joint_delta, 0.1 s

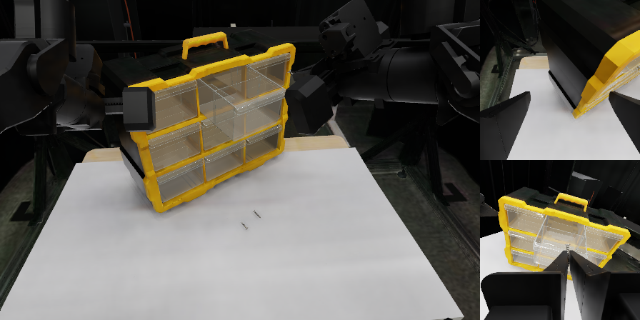R joints 16 60 69 -29 -17 -20, 310 -84 354, 78 54 -32, 62 -75 23, 0. L joints -1 69 73 -44 -1 0, 351 225 272, 77 0 -64, -1 -100 -1, 85. Camera -106 40 538, 78 -7 -62, -8 -100 0

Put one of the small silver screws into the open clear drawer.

R500500501500500500499
